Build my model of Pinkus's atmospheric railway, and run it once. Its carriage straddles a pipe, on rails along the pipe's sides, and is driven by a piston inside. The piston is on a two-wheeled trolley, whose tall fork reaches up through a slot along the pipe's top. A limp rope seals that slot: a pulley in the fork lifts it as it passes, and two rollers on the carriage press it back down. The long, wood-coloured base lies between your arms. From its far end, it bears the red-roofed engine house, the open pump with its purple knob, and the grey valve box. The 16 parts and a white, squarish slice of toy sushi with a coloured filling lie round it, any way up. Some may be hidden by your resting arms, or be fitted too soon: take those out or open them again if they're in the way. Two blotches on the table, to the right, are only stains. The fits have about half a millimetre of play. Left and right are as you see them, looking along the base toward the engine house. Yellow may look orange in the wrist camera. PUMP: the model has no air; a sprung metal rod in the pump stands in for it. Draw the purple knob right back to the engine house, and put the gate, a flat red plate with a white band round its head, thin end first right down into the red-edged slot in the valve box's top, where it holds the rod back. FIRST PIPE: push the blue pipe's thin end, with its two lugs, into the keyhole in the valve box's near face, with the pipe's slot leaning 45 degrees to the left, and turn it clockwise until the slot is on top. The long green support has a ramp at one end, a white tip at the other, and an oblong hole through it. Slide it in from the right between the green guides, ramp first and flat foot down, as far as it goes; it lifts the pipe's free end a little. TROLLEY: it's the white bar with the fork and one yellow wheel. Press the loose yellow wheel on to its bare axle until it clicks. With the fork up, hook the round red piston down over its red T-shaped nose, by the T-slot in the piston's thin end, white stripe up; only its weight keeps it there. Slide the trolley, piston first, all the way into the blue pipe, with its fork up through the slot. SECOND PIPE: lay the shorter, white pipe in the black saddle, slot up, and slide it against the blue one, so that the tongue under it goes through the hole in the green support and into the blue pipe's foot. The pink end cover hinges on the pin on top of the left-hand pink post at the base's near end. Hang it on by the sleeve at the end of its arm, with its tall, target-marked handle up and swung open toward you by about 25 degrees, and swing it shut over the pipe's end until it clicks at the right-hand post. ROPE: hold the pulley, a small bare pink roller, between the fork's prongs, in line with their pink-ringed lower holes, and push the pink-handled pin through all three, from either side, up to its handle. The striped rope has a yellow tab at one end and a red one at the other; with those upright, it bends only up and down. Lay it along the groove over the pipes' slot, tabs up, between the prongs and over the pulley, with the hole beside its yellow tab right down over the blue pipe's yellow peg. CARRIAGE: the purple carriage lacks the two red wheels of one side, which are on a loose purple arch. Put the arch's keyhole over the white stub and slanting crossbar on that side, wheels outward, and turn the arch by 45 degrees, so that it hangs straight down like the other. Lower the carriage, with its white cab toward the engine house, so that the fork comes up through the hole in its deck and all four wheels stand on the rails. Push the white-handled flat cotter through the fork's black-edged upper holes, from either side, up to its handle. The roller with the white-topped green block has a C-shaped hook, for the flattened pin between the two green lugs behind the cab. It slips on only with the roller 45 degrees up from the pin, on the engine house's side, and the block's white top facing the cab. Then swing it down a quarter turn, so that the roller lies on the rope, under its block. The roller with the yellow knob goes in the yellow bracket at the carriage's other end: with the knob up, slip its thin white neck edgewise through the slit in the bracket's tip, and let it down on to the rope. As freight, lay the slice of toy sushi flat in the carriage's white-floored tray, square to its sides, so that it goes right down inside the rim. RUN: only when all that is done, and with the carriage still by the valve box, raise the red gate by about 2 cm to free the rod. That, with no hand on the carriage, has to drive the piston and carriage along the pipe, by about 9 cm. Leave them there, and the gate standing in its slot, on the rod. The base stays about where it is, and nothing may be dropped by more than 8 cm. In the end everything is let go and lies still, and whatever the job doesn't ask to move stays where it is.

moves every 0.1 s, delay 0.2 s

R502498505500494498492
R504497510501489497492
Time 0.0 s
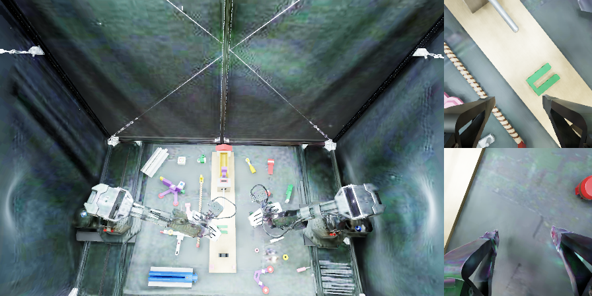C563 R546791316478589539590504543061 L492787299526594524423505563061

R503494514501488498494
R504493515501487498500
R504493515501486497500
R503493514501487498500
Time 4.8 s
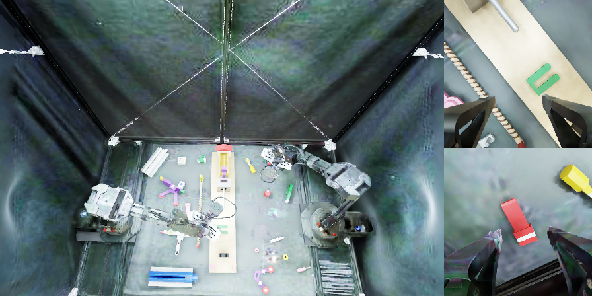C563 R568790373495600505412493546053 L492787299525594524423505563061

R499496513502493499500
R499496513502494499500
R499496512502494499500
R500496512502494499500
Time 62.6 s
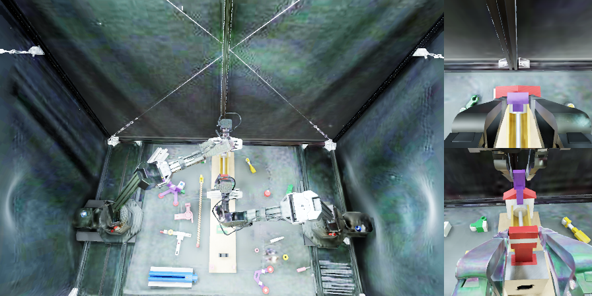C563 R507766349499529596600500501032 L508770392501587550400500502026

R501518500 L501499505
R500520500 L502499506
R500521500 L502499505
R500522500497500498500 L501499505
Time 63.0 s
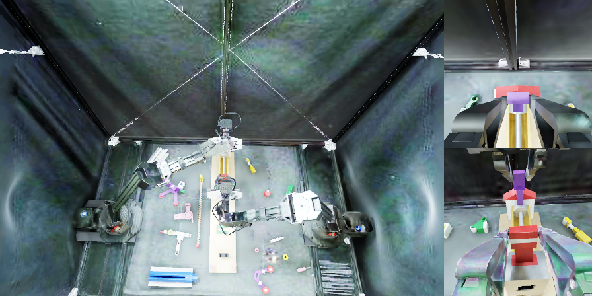C563 R507766349499528596600501500032 L508770392501587550400500502026

R500524500497500498500 L501499505
R501526500497500498500 L502499506
R501527500497500498500 L502499506
R500529500496500498500 L501499505
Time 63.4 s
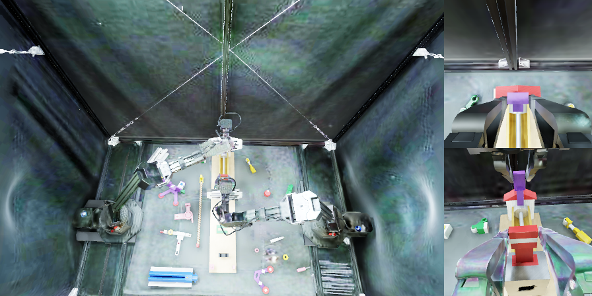C563 R507766349499527596600502500032 L508770392501587550400500502026

R500530500496500498500 L501499505
R500531500496500498500 L502499506
R500533500496499498500 L502499506
R501533500495499497500 L501499505
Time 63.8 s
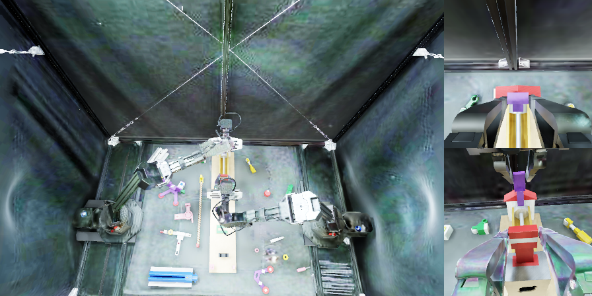C563 R507766349499526597600503500032 L508770392501587550400500502026

R501531499495499497500 L501499505
R501532499495500496500 L502499505
R500531499495500496500 L501499505
R501531499495500496500 L502499506
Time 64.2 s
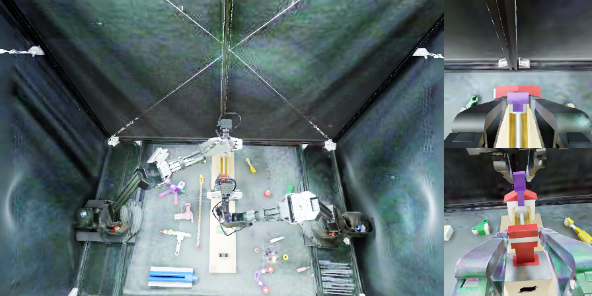C563 R507767349499525597600503500032 L508770392501587550400500502026

R501531500495500496500 L502499506
R501530499495500497500 L501499505
R501529499495500497500 L501499505
R501530499494500497500 L502499505
R501529499494500497500 L502499506
R502528499495500497500 L502499505
R501528499495500497500 L502499506
R501527499495500497500 L501499505
R501527499495500497500 L501499505
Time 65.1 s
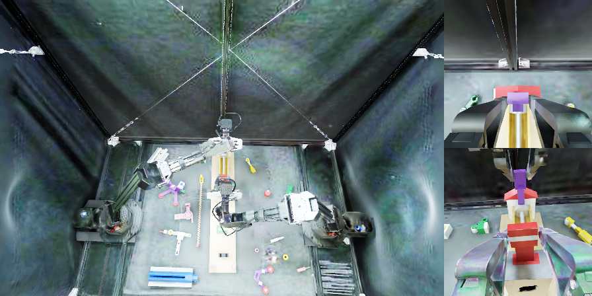C563 R507768349499525597600502501032 L508770392501587550400500502026

R501525499495500498500 L502499505
R501526499495500497500 L502499505
R501525499495500498500 L501499505
R501525499495500498500 L502499505
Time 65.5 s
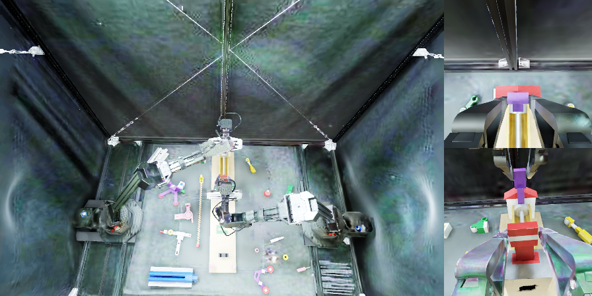C563 R507768349499525597600502501032 L508770392501587550400500502026

R501524499495500498500 L502499506
R501523499495500498500 L501499505
R501522499495500498500 L501499505
R500519500495500499500 L502499506
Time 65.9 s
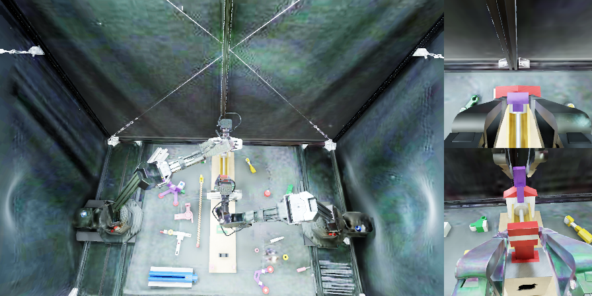C563 R507769349499526597600502500032 L508770392501587550400500502026

R500507501 L502499506
L502499505
L501499505
R500498501 L501499506
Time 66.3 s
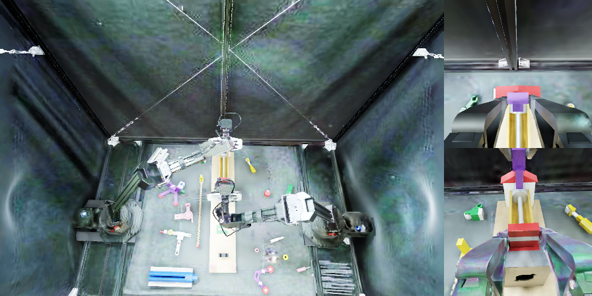C563 R507776349499531595600500501032 L508770392501587550400500502026

L502499506
R500498501 L502499506
L501499505
R500499501501500500520 L501499505
R500499501501500500520 L502499506
R500499501500500500513 L502499505
L501499505
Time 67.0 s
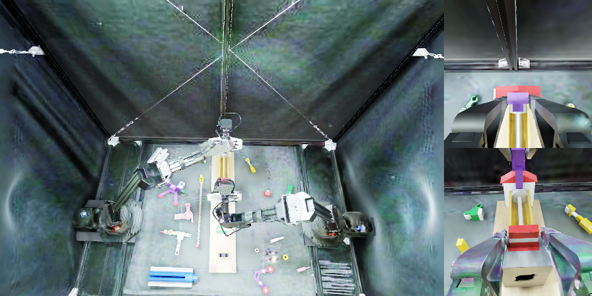C563 R508776349500531595600500500043 L508770392501587550400500502026

L501499505
L502499505
L502499506
L501499505
L501499505
R500498495 L501499505
R500497491 L502499506
R500496489 L502499506
R499496489 L501499505
R499495490 L501499505
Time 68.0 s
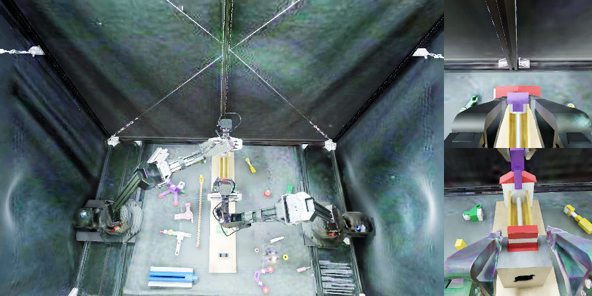C563 R508776349500531595600499500050 L508770392501587550400500502026

R499494490 L502499506
R499494489 L502499506
R498493489 L501499505
R499493490 L501499505
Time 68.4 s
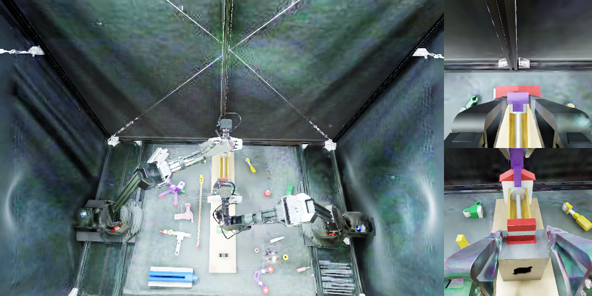C563 R508776346500531595600499500050 L508770392501587550400500502026

R498493491 L501499505
R497492491 L502499506
R497493492 L502499505
R497493491 L501499505
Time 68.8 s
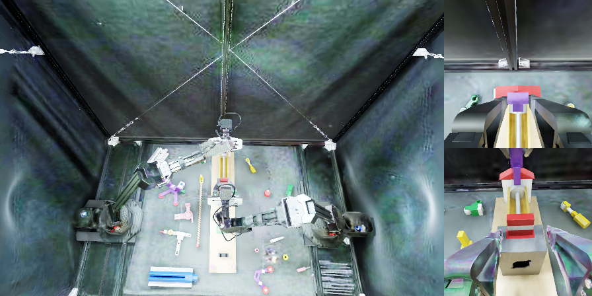C563 R508775344500531595600498500050 L508770392501587550400500502026

R497492491 L501500505
R497491491 L501499505
R497491491 L502499505
R496492494 L502499504
